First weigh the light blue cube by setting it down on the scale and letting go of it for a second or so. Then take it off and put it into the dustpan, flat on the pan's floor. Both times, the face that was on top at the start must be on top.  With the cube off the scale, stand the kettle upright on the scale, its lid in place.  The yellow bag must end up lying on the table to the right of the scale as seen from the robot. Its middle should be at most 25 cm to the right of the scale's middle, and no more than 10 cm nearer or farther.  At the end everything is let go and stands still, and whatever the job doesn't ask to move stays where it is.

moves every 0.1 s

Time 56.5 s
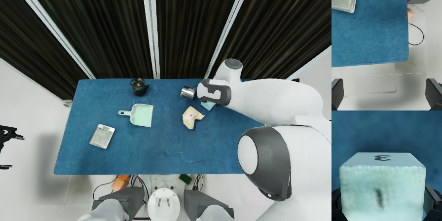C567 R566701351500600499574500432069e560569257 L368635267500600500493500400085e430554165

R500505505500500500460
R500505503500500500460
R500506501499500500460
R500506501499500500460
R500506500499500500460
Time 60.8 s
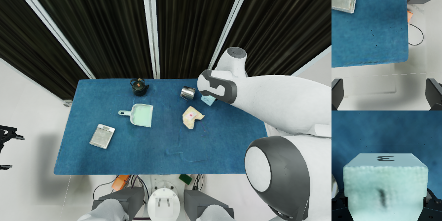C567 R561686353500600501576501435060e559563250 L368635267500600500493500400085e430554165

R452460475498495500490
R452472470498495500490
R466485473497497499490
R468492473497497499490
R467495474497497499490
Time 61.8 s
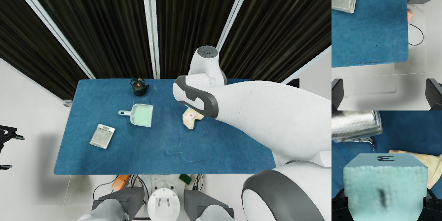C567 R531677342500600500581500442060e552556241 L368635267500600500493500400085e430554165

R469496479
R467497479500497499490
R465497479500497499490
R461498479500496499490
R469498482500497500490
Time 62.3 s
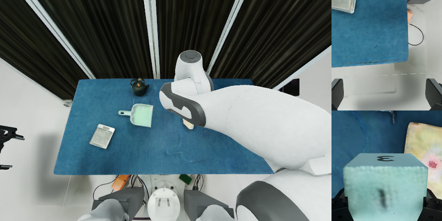C567 R518678337500600499583500445060e549556239 L368635267500600500493500400085e430554165

R467498481500497500490
R466498481500497500490
R462498480500497499490
R469498483501497499490
R467499482500497499490
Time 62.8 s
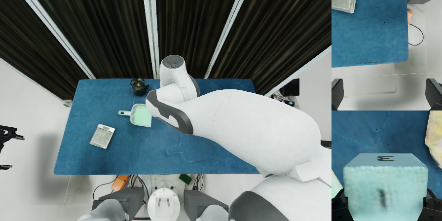C567 R502678332500600499586500449060e545556238 L368635267500600500493500400085e430554165

R466500482500497500490
R462500481500496500490
R470501485
R467501485500497499490
R465502485500497499490
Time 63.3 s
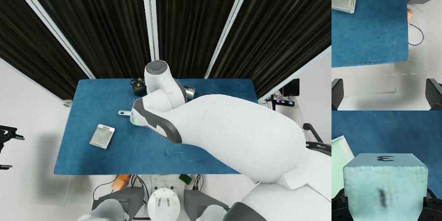C567 R489678326500600500588500452060e542556237 L368635267500600500493500400085e430554165

R459503485500497499490
R466503489
R463504490500497500490
R462504491499497500490
R457504490499496500490
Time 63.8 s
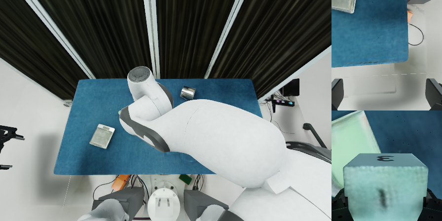C567 R476678320500600500590501456060e538557237 L368635267500600500493500400085e430554165

R465504492499497499490
R463504491499497499490
R461504490499497499490
R457503488499497499490
R465503490498497498490
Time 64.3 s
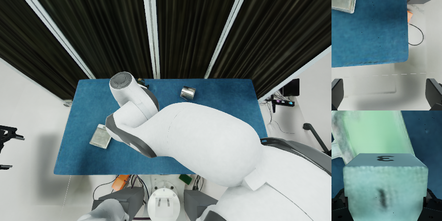C567 R461679315498600501591502460060e533559238 L368635267500600500493500400085e430554165

R464503489498497498490
R463503489498497498490
R458503488498497498490
R466503490498497498490
R464503489498497498490
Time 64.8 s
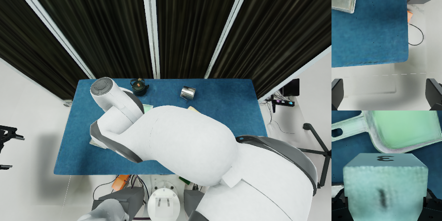C567 R447679311498600501593502463060e528562240 L368635267500600500493500400085e430554165

R462504489498497497490
R458504488498496497490
R465503490498497497490
R463505489498497498490
R461506489498497498490
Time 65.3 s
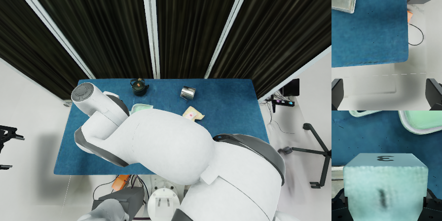C567 R434680306498600501594502467060e522566241 L368635267500600500493500400085e430554165

R457506488499496498490
R465506490499497497490
R463509489499497497490
R462511489498497497490
R458513489498496497490
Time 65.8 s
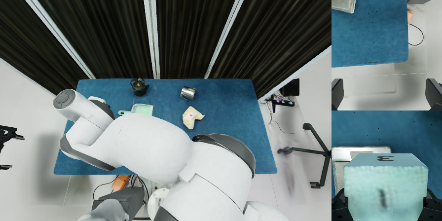C567 R421682301498600501596502471060e515572243 L368635267500600500493500400085e430554165

R466512491498497498490
R470518493499497498490
R476522495499497498490
R480523496499497497490
R482521497499498497490
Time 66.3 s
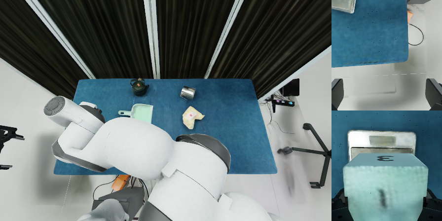C567 R411689298498600500597502474060e509579244 L368635267500600500493500400085e430554165

R487519498
R492516500
R496513501
R497511502
R498510501
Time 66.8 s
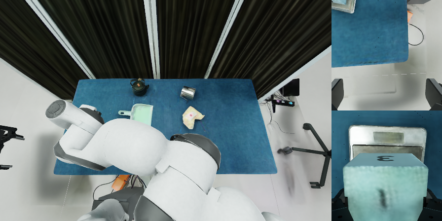C567 R409694297499600499597501475060e506584246 L368635267500600500493500400085e430554165

R498508501
R497507501
R497506501
R497505501
R498505501
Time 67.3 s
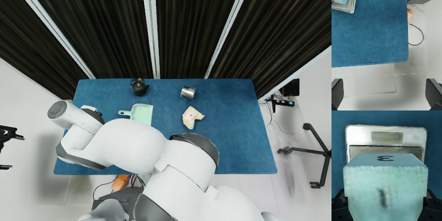C567 R409696297500600499597500475060e506585246 L368635267500600500493500400085e430554165

R499504500
R498503500
R498503501
R498503501
R498503501
R498502501
R498502501
R498501501
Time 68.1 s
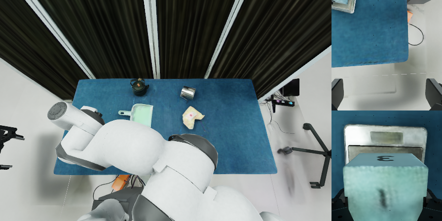C567 R409697297500600499597499475060e505585246 L368635267500600500493500400085e430554165

hold
hold
hold
hold
hold
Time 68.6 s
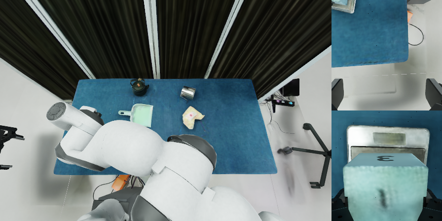C567 R409697297500600500597500475060e505586245 L368635267500600500493500400085e430554165

hold
hold
R501500499499500500525
R501500499499500500525
R501500499499500500525
R501500499499500500519
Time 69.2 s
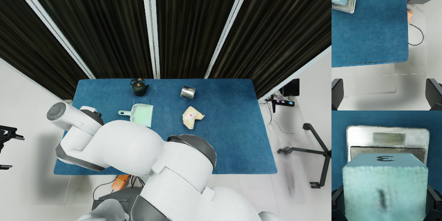C567 R409698297501600500597500475078e505586246 L368635267500600500493500400085e430554165

R501499499499500500511
hold
hold
hold
hold
hold
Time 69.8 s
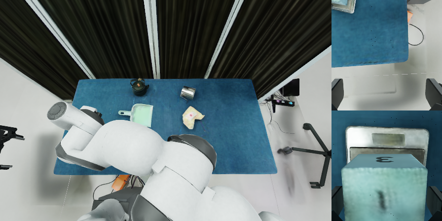C567 R409698298500600500597499475085e505586246 L368635267500600500493500400085e430554165

hold
hold
hold
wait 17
R500500500501500500460
R500500500501500500460
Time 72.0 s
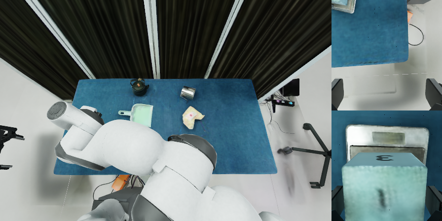C567 R409697297500600499597499475078e505586246 L368635267500600500493500400085e430554165

R500500500501500500460
R500501500501500500460
R501501500500500500460
R501503499500500500460
R501503499500500500460
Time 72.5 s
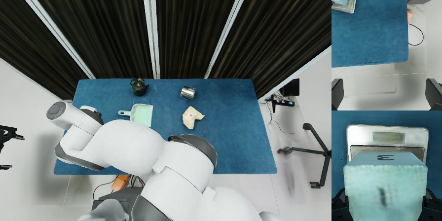C567 R409697297500600499597499475060e505586246 L368635267500600500493500400085e430554165

R501502500500500500460
R501502500
R501502500
R501502500
R501502500
R500493500
R500485500
R500478500
R501471500
R501474499
R501479498
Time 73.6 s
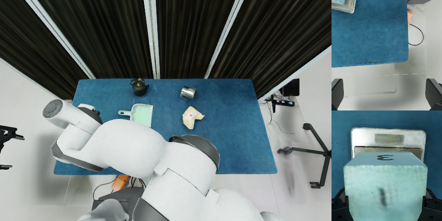C567 R409692298500600500597500475060e506584245 L368635267500600500493500400085e430554165

R501487497
R501492497
R501495498
R500496499
R500497500
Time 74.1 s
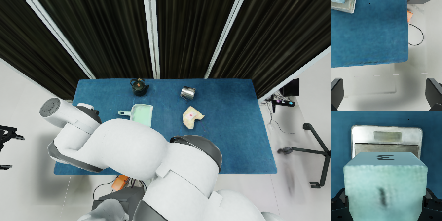C567 R409690297500600499597499475060e506582244 L368635267500600500493500400085e430554165

hold
hold
hold
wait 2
R507492504500499500490
R514483509500498500490
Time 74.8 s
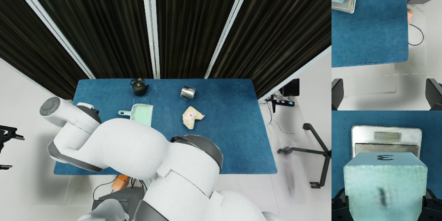C567 R409689297500600499597499476060e507581244 L368635267500600500493500400085e430554165

R526481516500497500490
R536481521501497500490
R542485524501496500490
R533491516
R532495515
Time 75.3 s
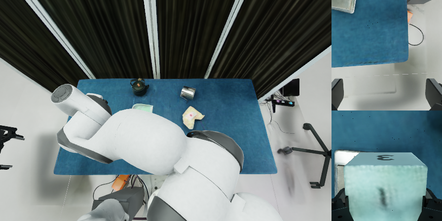C567 R422683306501600499598498479060e514575245 L368635267500600500493500400085e430554165

R532498516500497501490
R535499519501496502490
R528499517501497502490
R530499519501497502490
R531500520501497502490
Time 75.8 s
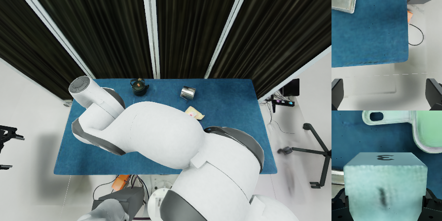C567 R435682313502600498599497483060e520572246 L368635267500600500493500400085e430554165

R534500522501496502490
R527500518502497502490
R529502520502497502490
R530503521502497503490
R533505523502496502490
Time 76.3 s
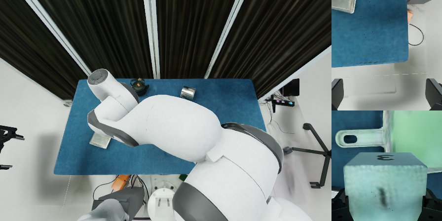C567 R446683319502600498599498487060e525569248 L368635267500600500493500400085e430554165

R527504520502497502490
R528508520502497502490
R528512521502497502490
R531515523502496502490
R524513519502497502490
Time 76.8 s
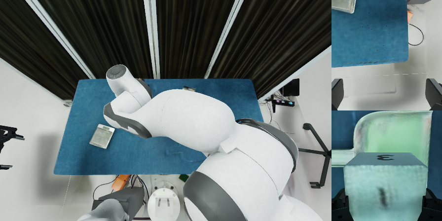C567 R460686327502600498600498492060e530569250 L368635267500600500493500400085e430554165

R517519516502498502490
R509523513502498502490
R503527510502498501490
R499524509
R497523510
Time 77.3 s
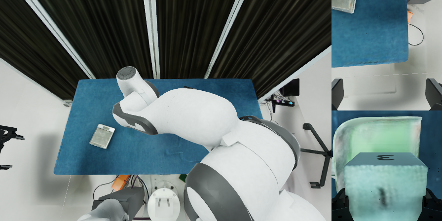C567 R465692328501600497600499494060e532570252 L368635267500600500493500400085e430554165

R497521510503499501490
R497519511503499501490
R497518511504499501490
R497518511504500500490
R497516511504500500490
